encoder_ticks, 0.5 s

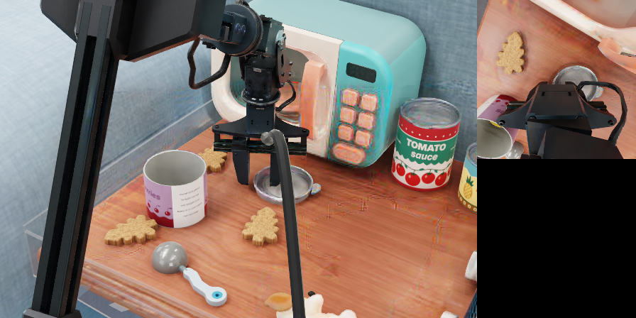R joints 15 30 -3 1 61 -17, 382 103 21, 1 0 -100, 53 -85 0, 23. Camera -163 -275 495, 66 49 -57, 60 -80 0
2218,2387,2013,2057,2740,1851,23

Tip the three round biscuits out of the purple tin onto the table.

2233,2201,2185,2060,2550,1895,24
